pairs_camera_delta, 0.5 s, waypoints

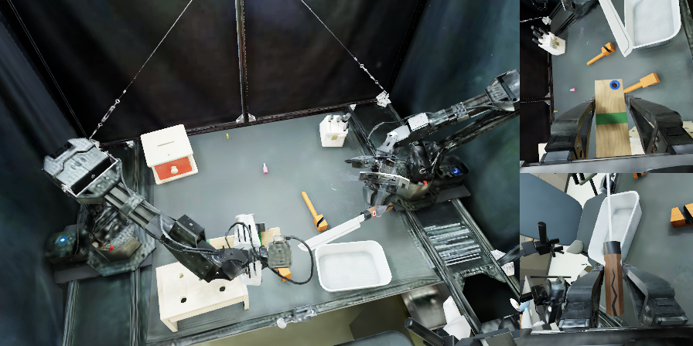R 322 109 902, -33 94 -8, -41 -6 91, 24. L 18 160 777, 51 -5 86, 11 99 -1, 42. Camera 905, -1 -61 -79

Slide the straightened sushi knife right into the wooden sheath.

R: position x=+0 y=+0 z=+1 rotation rx=+0.0 ry=+0.1 rz=+0.0 grip=-16 | L: position x=+18 y=+37 z=-8 rotation rx=+11.0 ry=-5.8 rz=-6.5 grip=-17
